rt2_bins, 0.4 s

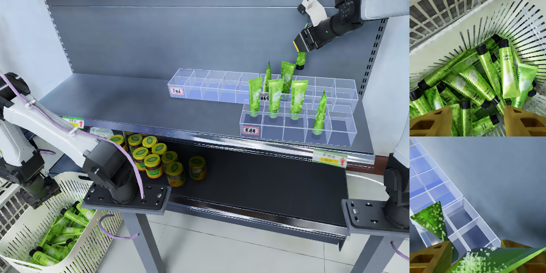R 471 -131 657, 62 53 -57, 71 -69 12, 35. L 110 693 261, 30 30 -90, 78 -62 6, 39. Camera -416 1 1016, 75 17 -64, 16 -98 -8

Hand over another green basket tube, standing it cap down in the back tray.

0 125 123 119 129 139 120 255 95 119 101 110 143 158 151
